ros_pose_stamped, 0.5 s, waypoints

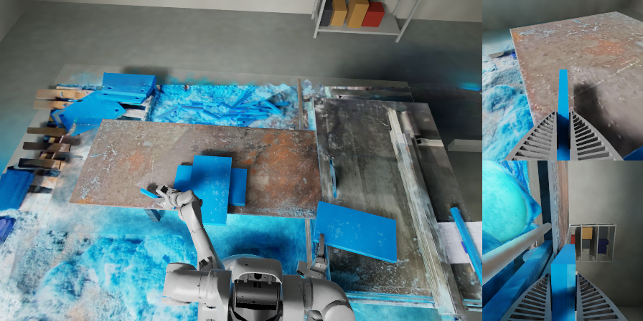R 330 -350 28, 97 -21 -11, 11 -4 99, 36. L 489 512 50, 30 68 -67, 92 -40 0, 16. Camera -118 47 1459, 53 2 -85, 6 -100 1
right_pose: {position: {x: 0.3302, y: -0.3501, z: 0.0276}, orientation: {x: 0.585, y: 0.463, z: 0.423, w: 0.514}}
right_gripper: {position: 0.0362}
left_pose: {position: {x: 0.4888, y: 0.5116, z: 0.0497}, orientation: {x: -0.765, y: -0.499, z: -0.340, w: 0.224}}
left_gripper: {position: 0.0163}

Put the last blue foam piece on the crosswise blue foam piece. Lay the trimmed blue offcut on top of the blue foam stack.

right_pose: {position: {x: 0.3308, y: -0.3514, z: 0.0873}, orientation: {x: 0.579, y: 0.465, z: 0.423, w: 0.519}}
right_gripper: {position: 0.0279}
left_pose: {position: {x: 0.4918, y: 0.5097, z: 0.1425}, orientation: {x: -0.808, y: -0.427, z: -0.361, w: 0.189}}
left_gripper: {position: 0.0021}
